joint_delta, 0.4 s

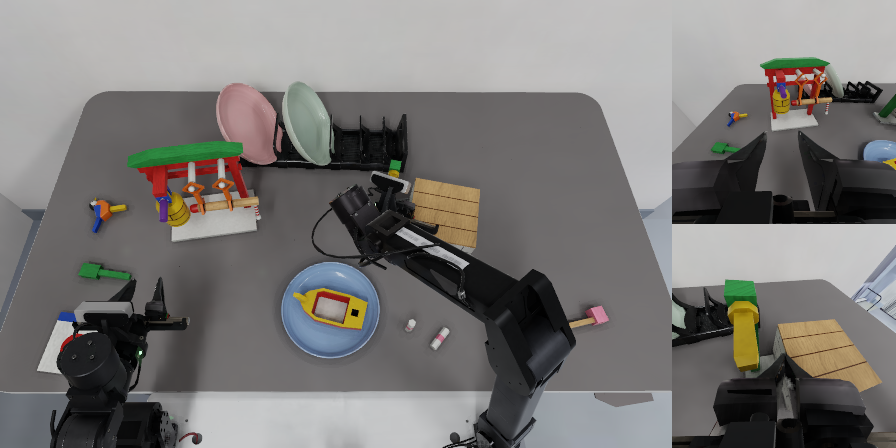R joints 36 108 77 -30 50 45, 424 -158 125, 69 -46 -56, -45 -88 18, 0. L joints 0 13 22 -28 1 -1, 229 301 190, 94 1 -34, 1 -100 0, 40. Camera -3 -9 880, 45 -1 -89, 0 -100 1

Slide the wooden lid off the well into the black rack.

R500503496520507496500 L500500500500500500499
